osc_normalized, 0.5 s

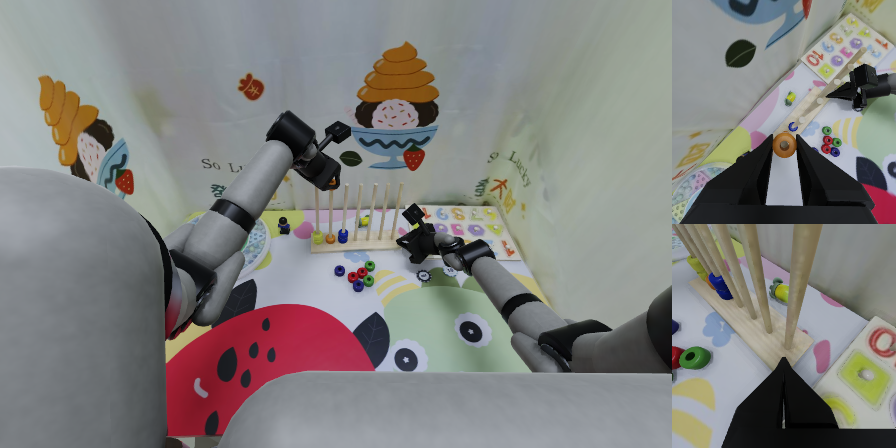R 617 -115 23, 55 58 -60, 73 -69 0, 0. L 637 75 222, 41 -40 -82, -71 -70 -1, 28. Base. Camera 64 58 674, 69 1 -72, 1 -100 0

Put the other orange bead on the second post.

[0.000, -0.004, -0.001, 0.000, 0.000, 0.000, 1.00, 0.001, 0.009, -0.046, 0.003, 0.013, 0.007, 0.04, 0.000, 0.000, 0.000]
